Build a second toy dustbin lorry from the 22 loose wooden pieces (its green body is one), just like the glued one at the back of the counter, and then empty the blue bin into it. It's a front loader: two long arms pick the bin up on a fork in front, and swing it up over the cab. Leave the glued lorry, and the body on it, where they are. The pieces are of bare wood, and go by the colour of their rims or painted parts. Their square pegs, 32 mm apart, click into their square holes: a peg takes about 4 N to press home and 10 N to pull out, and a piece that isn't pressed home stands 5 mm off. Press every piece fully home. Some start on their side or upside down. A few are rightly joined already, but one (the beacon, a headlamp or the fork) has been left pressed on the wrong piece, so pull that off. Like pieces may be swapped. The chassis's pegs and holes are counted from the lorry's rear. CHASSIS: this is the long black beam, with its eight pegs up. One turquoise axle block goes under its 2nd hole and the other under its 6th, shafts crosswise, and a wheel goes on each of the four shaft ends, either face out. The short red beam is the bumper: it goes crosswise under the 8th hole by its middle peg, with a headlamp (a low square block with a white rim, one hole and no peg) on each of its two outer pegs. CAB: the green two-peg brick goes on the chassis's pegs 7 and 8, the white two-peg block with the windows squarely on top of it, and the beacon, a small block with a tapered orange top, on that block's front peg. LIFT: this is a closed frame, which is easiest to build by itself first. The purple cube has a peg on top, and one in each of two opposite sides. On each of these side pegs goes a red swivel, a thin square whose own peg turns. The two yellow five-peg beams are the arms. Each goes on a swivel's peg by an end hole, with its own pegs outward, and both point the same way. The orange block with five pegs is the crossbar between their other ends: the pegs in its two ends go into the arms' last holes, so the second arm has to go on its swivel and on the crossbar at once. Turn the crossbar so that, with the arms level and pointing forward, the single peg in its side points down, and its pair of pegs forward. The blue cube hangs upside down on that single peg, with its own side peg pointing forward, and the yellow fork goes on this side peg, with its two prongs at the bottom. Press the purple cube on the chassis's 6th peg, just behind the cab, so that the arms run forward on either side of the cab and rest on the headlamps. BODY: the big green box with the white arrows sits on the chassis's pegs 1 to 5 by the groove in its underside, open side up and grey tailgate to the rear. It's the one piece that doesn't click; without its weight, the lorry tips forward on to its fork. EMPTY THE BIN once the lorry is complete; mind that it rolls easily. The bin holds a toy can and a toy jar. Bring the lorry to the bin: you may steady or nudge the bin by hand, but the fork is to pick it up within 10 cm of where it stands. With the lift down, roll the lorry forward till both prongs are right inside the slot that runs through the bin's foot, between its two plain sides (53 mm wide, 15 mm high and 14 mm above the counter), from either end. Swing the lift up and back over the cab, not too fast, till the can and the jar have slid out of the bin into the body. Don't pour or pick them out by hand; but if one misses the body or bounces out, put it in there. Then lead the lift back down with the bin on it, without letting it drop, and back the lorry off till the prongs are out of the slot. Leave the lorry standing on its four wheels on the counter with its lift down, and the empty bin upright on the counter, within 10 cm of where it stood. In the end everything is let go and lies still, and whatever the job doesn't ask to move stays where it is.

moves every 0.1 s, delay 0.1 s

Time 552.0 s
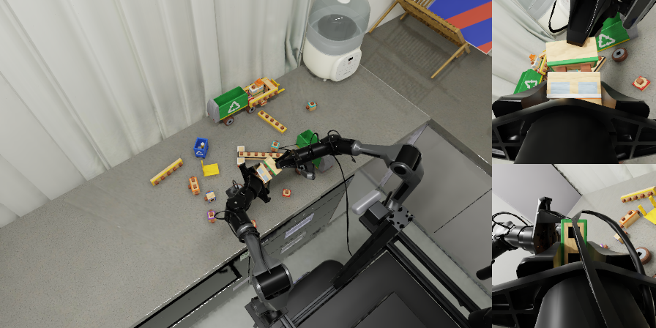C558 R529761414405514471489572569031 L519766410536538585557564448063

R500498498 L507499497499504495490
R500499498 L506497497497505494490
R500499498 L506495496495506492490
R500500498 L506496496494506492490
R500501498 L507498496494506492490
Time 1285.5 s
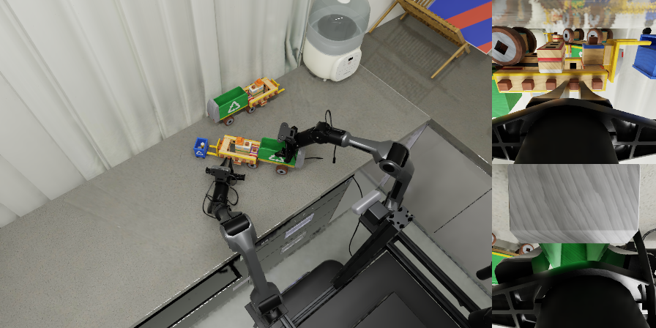C558 R535786450439578515476500403058 L486801447521500598402500521012

R499489497
R499489498
R500489498
R500489498
R500489498
R500490498
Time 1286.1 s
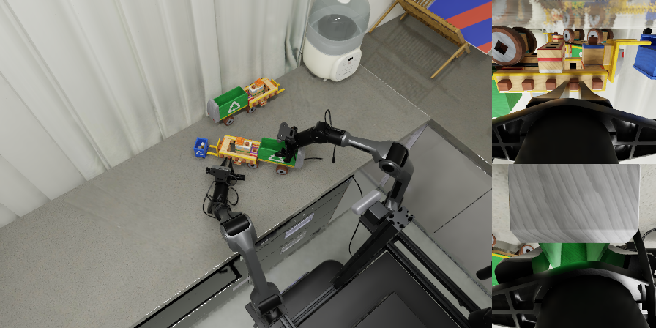C558 R535786449440578515476500403058 L486801447521500598402501521012

R500491499
R499492500
R499492500
R499493500
R499493500
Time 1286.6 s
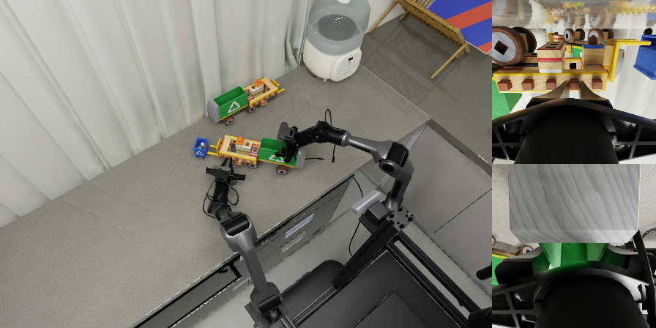C558 R536786449440579514476499403058 L486801447521500598402501521012

R499494501
R498495502
R497495503501501503490 L503500501
R497495503501501503490 L504500501
R497496503 L504500501
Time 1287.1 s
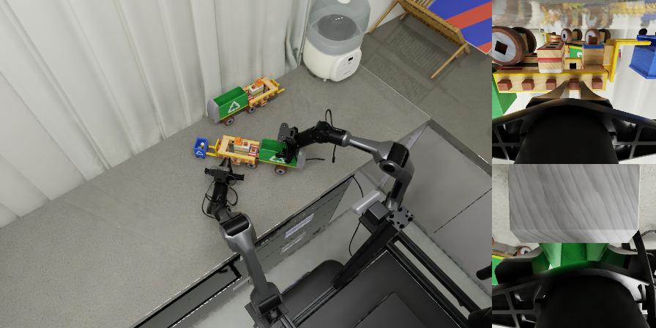C558 R536785448441579513477499403058 L484801446520500598402501520012

R497496503 L504500501
R498496503 L503500501
R499497502 L502500500
R499498501
hold
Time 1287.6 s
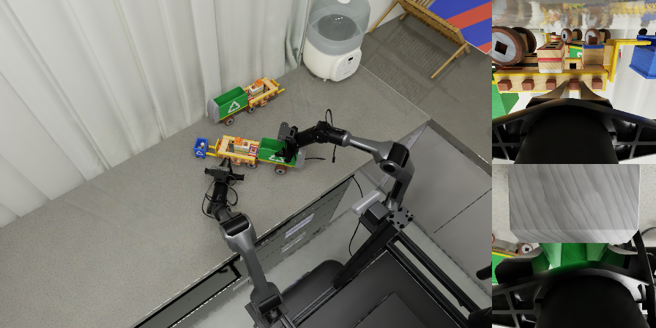C558 R535784449439578514477500403058 L484801446520500598402501520011

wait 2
R499501503
R498501505500499500490
R498502504
R497502503
R496503502
R496504502
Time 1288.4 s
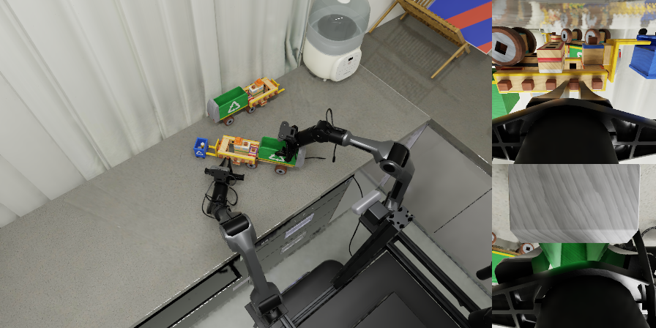C558 R535784449439578514477500403058 L484801446520500598402501520011

R496505502
R496506502
R497506502
R498507502 L501500500500501500491
R498508501
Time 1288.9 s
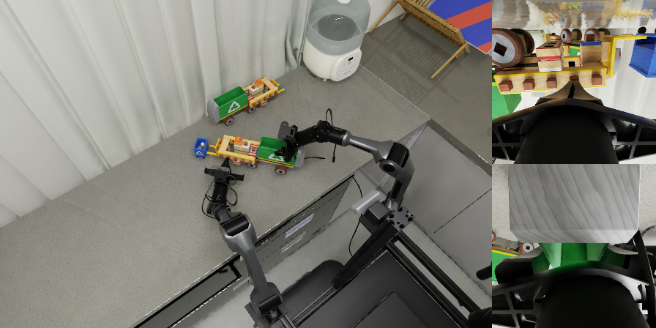C558 R535784450438577515477500403058 L484801446520500598402498520000

R498508499
R498510500
R499511500 L500498501
R498512500 L500498501
R497513500 L500498501
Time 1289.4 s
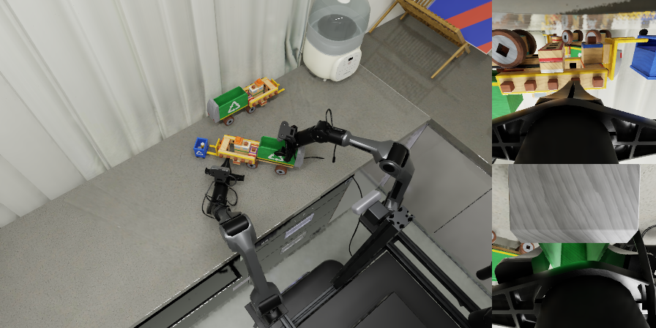C558 R535785450438577515477500403058 L485802446520501598402500520000

R497512500 L500498501
R498511500 L500498501
R498510500
R498510499
R498510500
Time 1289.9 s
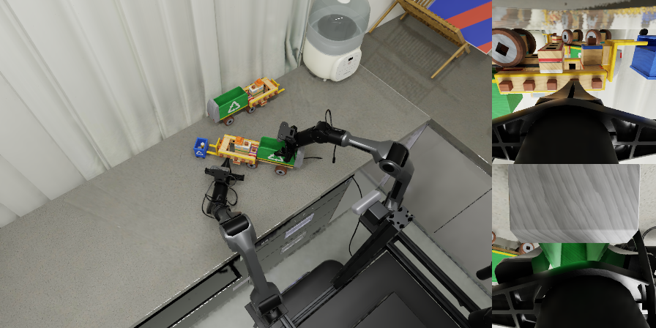C558 R535785450438577515477500403058 L485801446520500598402500520000

R498509500
R499509500
R499509500
R500509499
R501509499499499497490
R502508499499499497490
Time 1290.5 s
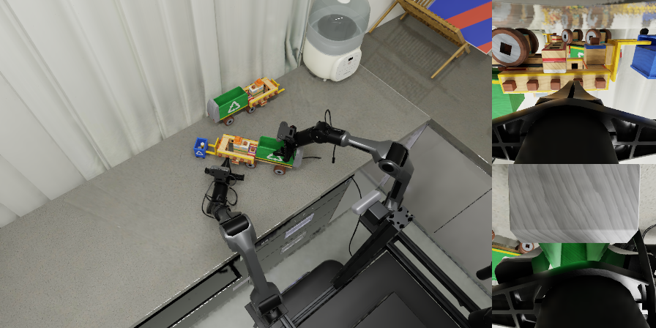C558 R533785450437576515477500403058 L485801446520500598402500520000

R502508498499499497490
R503508498499499497490
R503507499
R502507499
R503507499
R503506499
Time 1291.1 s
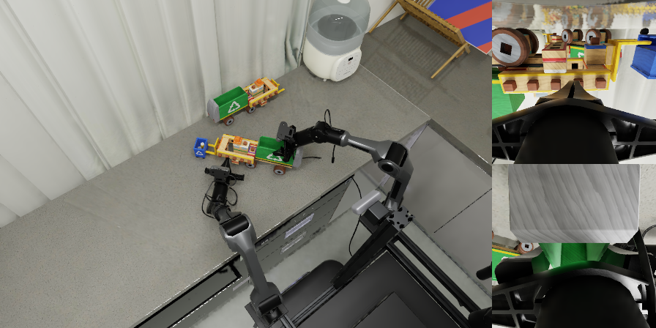C558 R533785450437576515478500403058 L485801446520500598402500520000

R502506499
R502506499
R502506499
R502506499
R502506499
R502506499
R502506499
R502506499
R502506499 L499500498500500500540
R502506499 L499500496500500500540
R502506499 L493501496500501500540
R502506499 L489503497500503500523
R502505500 L487503500500505500509
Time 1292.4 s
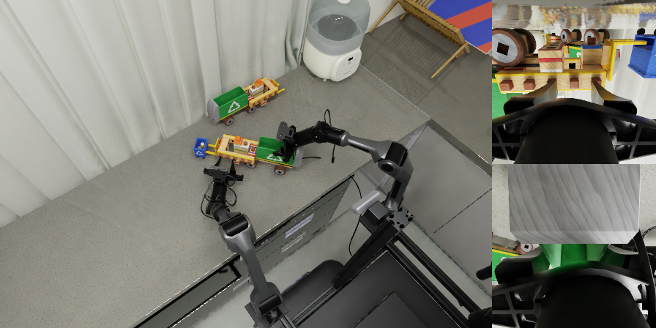C558 R533785450437576515478500402058 L483802446522500597403499522053

R502505499 L484503502500505500500
R502505499 L487502501
R502505499 L493501502
R502505499 L498499503
R502505499 L500498506
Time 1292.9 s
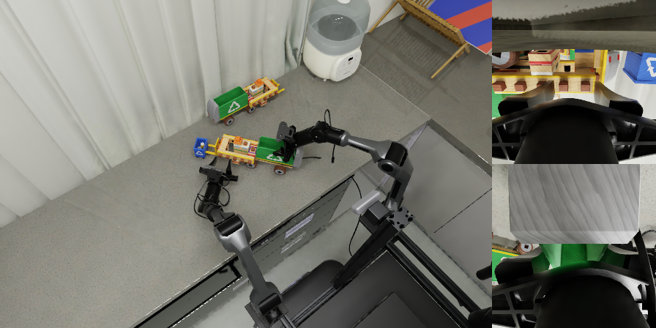C558 R533785450437576515478500402058 L479803447526500597403500526054

R502505499 L501499507
R502505499 L501500507
R502505499 L500501506
R502505499 L499501507
R502505499 L498501505
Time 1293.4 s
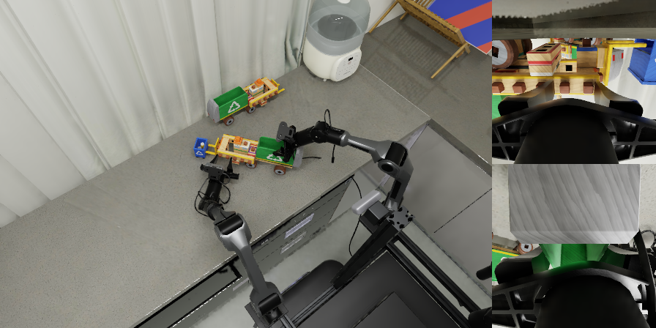C558 R533785450437576515478500402058 L481802450528499596404499528054

R502505499 L497502504
R502505499 L496502502
R502505499 L496501502
R502505499 L496501501
R502505499 L496501501
R502505499 L496501501
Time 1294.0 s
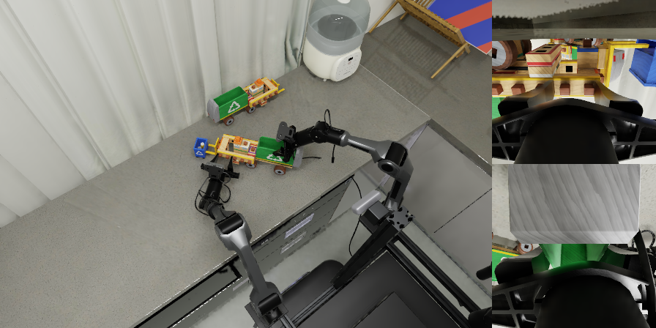C558 R533785450437576515478500402058 L481802450527499596404499527054

R502505499 L497501501
R502505499 L498499501
R502505499
R503505499
R503505499
R502505499
R502505499
R502505499
R502505499 L500499500500500500460
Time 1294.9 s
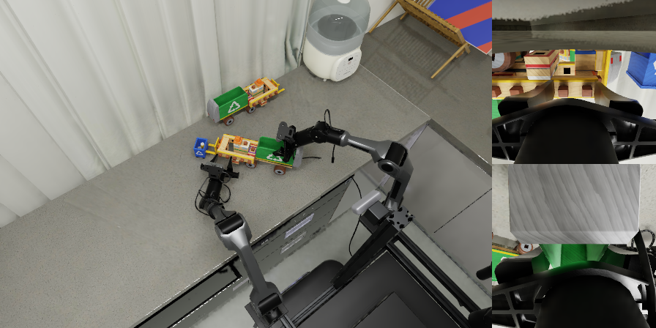C558 R533785450437576515478500402058 L480803451526501597403500526054

R502505499 L500499500500500500460
R502505499 L501500499500500500460
R502505499 L501500499500500500460
R502505499 L501500499500500500460
R502505499
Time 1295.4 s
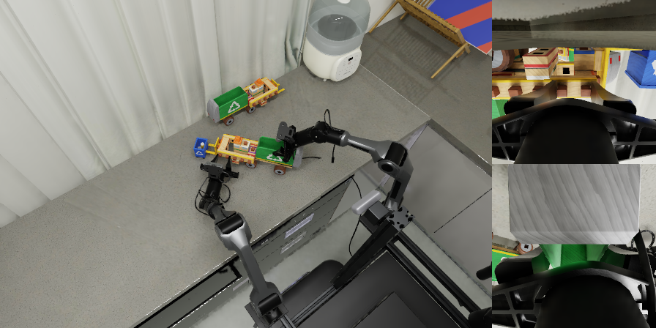C558 R533785450437576515478500402058 L480803451525501597403500525045

R502505499
R502505499
R502505499
R502505499
R502505499
R502505499
R502505499
R502505499
R502505499
R502505499
R502505499
R502505499
R502499499 L501497500
R503494499 L502494500
R505493497499502499490 L504493499
R507491495499504500490 L505493499
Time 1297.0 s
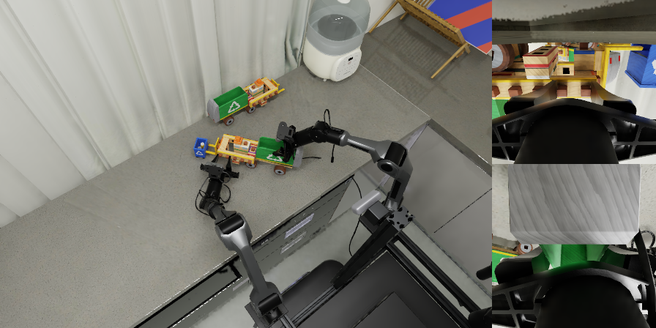C558 R534786450438577514478500402058 L481803451525501597403500525045

R506490495499505500490 L504493499
R507490495500504501490 L505493499
R509490495 L507494499
R510490495 L508494499
R510486497 L506494499
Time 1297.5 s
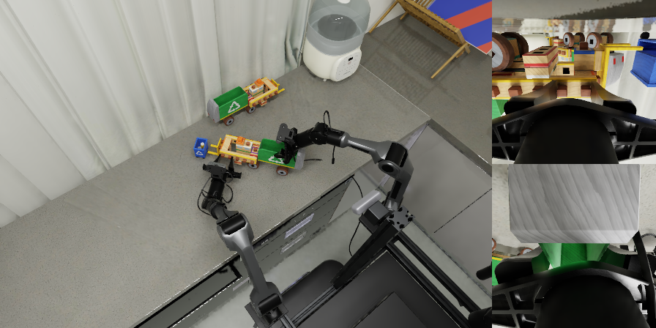C558 R536788448441580515474499403058 L484803450526503597403500526045

R506481499502500504490 L501493499
R504481499502500504490 L499493500
R502481500502500504490 L498493500
R502481500502501504490 L497493500
R502481500502501504490 L497493500
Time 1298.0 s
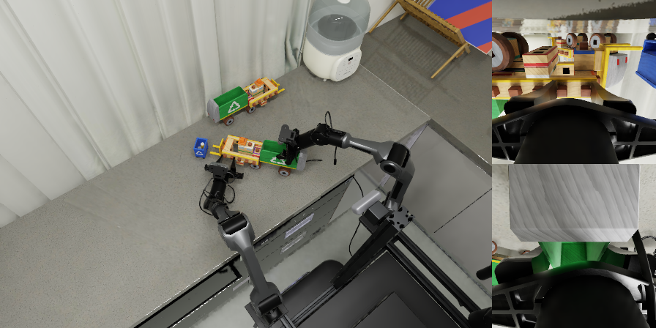C558 R537788448442580515475499403058 L485803450526503597403500526045

R502481500502501504490 L498494500
R501482500502501504490 L497494500
R500483501502500504490 L496494500
R498484501502500504490 L496495500
R497485501502500503490 L496495500
R497487502502500503490 L496496500
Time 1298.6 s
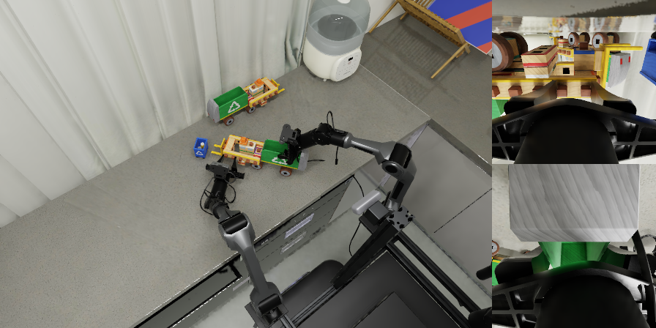C558 R539787448441580515474499404058 L486802450527502596404500527045

R496490501502500503490 L496496500
R496493501 L496496500
R496497502 L499497501
R496500502 L503497502
R497501501 L506497502
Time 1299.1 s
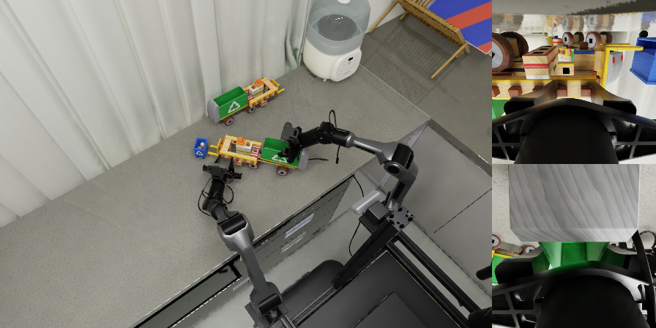C558 R538784448440578516474499404058 L483802449524502597403499524045

R497502501 L507497502
R498502501 L506497502
R498503501 L506497502
R499503501 L504498501
R499503500 L502498500
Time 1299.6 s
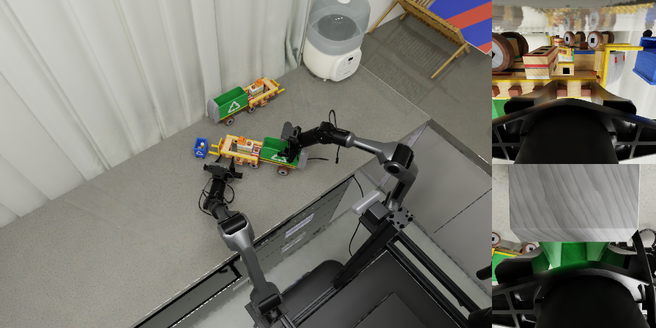C558 R538783448439578516474500403058 L484802450525502597403499525045

R500502500
hold
hold
hold
hold
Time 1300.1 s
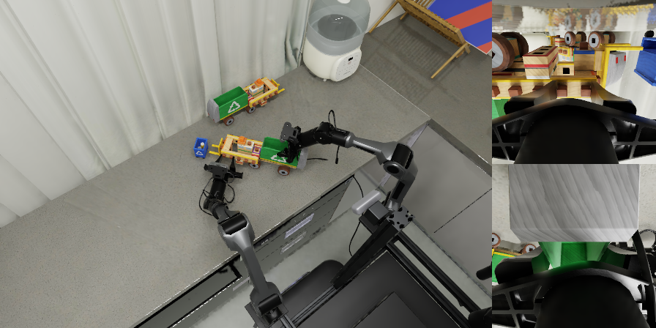C558 R538784448439578516474500403058 L484802450525502597403500525045

R501502502
R501503504
R500503504
R500504503
R500503502
R501503501
R501503500
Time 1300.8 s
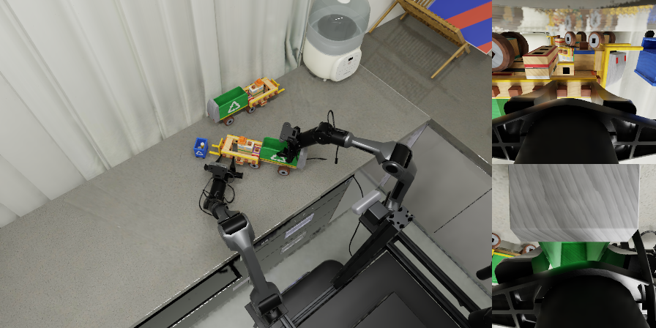C558 R537785449439578517474500403058 L484802450525502597403500525045

R501505499
R501505498
R501505497
R502505500
R503505502
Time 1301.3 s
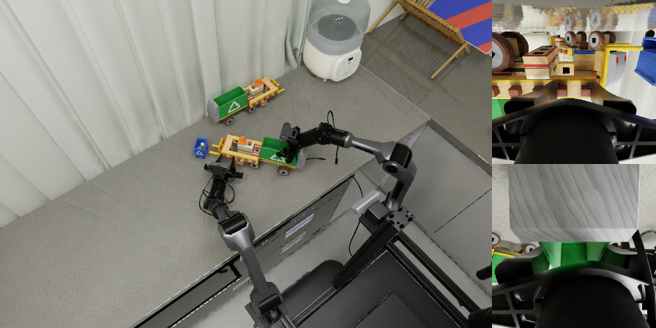C558 R537785449439577517474501403058 L484802450525502597403500525045

R503506501
R502507500
R502508500
R501509501
R501510501
R501511500
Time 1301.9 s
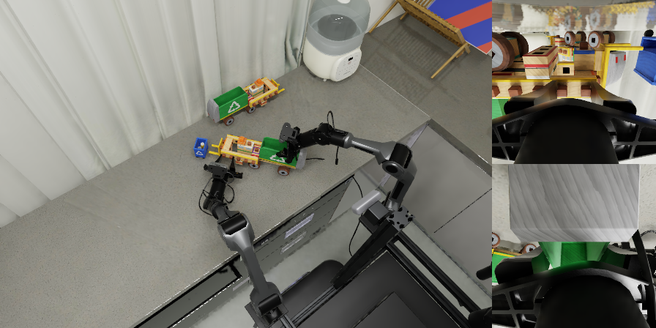C558 R537785449438577517474500403058 L484802450525502597403499525045

R502511500
R502511500
R503511500
R503511500
R503511500
R503510500
R503510500499499497490
